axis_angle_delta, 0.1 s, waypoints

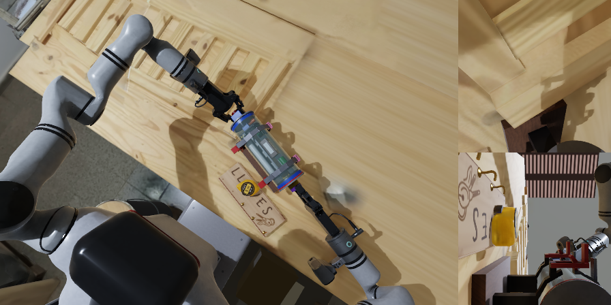R 317 -187 112, 36 93 1, -3 0 100, 27. L 411 72 115, 2 -77 -64, 85 -33 42, 32. Camera 228 -95 763, 11 19 -97, 54 -84 -10

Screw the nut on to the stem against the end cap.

right position: 0.0 0.1 0.0; rotation: 0.36 0.93 0.00 25.5; gripper: 0.0
left position: 0.1 0.0 0.0; rotation: 0.47 0.11 -0.88 0.2; gripper: 0.0
